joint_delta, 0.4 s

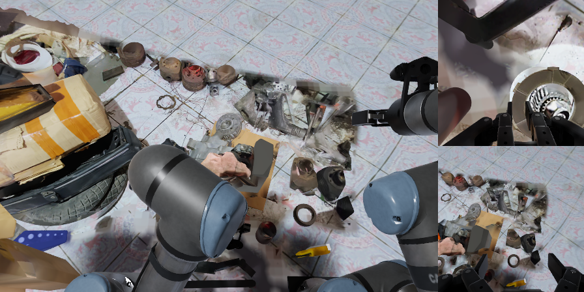R joints -73 -54 -112 -77 82 16, 374 -362 665, 47 0 -88, -1 -100 -1, 88. L joints -126 -131 -134 -5 90 -209, 253 -53 80, -1 0 -100, 14 99 0, 22. Camera -16 -6 1248, 48 1 -88, 2 -100 1

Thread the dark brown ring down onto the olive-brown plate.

R492503368571518499500 L501534496471500499515
